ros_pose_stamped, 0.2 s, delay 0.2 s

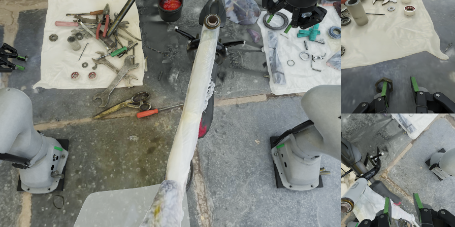R 174 -270 588, 16 -1 -99, -56 -82 -8, 43. L 416 658 21, 0 -78 -62, -100 0 1, 42. Camera -270 -14 1147, 36 1 -93, -1 -100 -1
right_pose: {position: {x: 0.1738, y: -0.2704, z: 0.5878}, orientation: {x: -0.952, y: 0.296, z: -0.076, w: 0.017}}
right_gripper: {position: 0.0431}
left_pose: {position: {x: 0.4163, y: 0.6581, z: 0.0213}, orientation: {x: 0.639, y: -0.636, z: 0.305, w: 0.308}}
left_gripper: {position: 0.0420}

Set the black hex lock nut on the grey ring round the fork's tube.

right_pose: {position: {x: 0.1737, y: -0.2699, z: 0.5873}, orientation: {x: -0.952, y: 0.296, z: -0.075, w: 0.018}}
right_gripper: {position: 0.0426}
left_pose: {position: {x: 0.4170, y: 0.6566, z: 0.0234}, orientation: {x: 0.637, y: -0.637, z: 0.307, w: 0.307}}
